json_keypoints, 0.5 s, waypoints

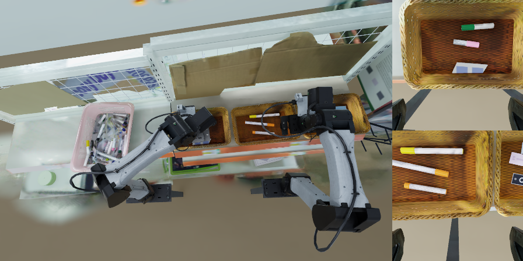R 225 -319 195, 29 1 -96, 4 -100 0, 98. L 216 83 207, 33 2 -94, 4 -100 -1, 98. Camera -24 -4 957, 31 8 -95, -4 -99 -10
{"right": {"points": [189.7, -320.8, 310.2, 222.6, -260.3, 195.6, 226.9, -378.4, 195.4]}, "left": {"points": [176.1, 79.6, 320.5, 218.4, 23.6, 206.7, 213.3, 141.5, 207.9]}}

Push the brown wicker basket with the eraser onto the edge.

{"right": {"points": [192.5, -323.9, 320.4, 229.4, -263.3, 207.0, 233.9, -381.4, 207.0]}, "left": {"points": [176.7, 79.5, 318.6, 218.0, 24.1, 204.1, 213.4, 142.2, 206.3]}}
